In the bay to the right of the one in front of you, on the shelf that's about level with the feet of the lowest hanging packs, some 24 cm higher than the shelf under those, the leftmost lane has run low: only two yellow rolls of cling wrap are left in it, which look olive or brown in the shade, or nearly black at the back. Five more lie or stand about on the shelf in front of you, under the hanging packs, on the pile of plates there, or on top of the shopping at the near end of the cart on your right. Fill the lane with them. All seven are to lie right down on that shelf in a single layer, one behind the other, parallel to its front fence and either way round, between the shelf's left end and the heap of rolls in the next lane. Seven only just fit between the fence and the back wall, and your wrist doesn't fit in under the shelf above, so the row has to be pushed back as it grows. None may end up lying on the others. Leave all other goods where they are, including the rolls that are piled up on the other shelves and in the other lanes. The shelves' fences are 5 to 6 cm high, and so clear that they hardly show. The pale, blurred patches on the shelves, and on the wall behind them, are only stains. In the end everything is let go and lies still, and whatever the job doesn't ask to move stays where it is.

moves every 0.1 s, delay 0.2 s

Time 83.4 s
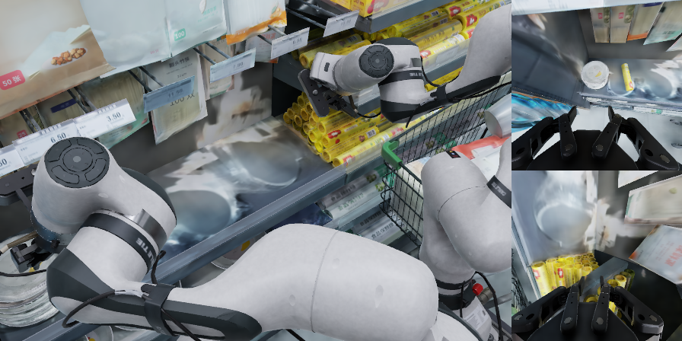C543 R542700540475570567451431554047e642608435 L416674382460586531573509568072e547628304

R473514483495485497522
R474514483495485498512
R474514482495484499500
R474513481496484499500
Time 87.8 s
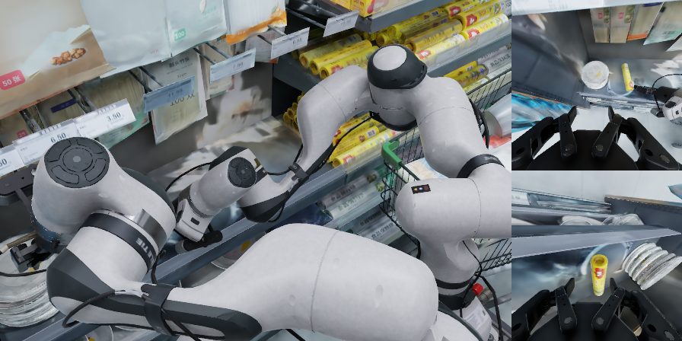C543 R434746452434574514438456435078e578660485 L416674382460586531573509568072e547628304

R494504494501500499500
R495503495
R494503495501500499500
R494503495
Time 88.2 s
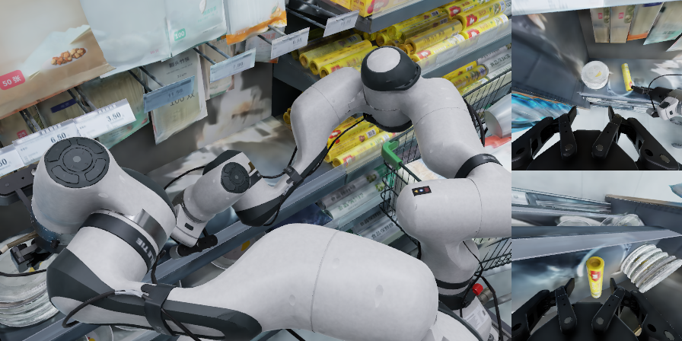C543 R432747450435574515437458435078e575660484 L416674382460586531573509568072e547628304

R497503496
R500503498
R501503500
R501502499
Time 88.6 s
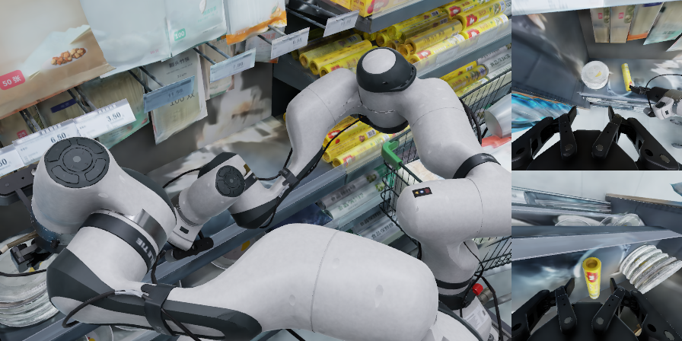C543 R430747449435574516437459434078e573661483 L416674382460586531573509568072e547628304

R501502498
R501502498
R500502499
hold
hold
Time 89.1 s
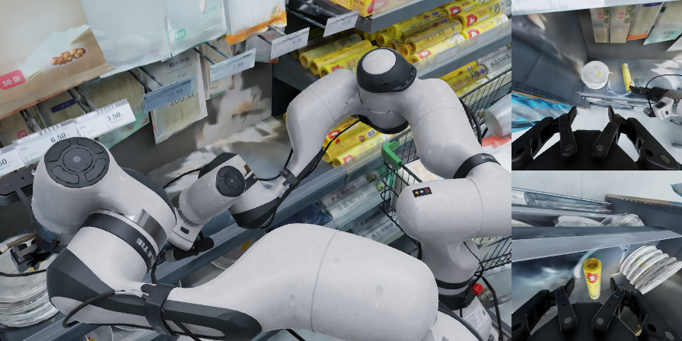C543 R430748448435575515437458434078e574661483 L416674382460586531573509568072e547628304

hold
hold
R511491502500500496486
R521481505499501492486
R530473510499499492488
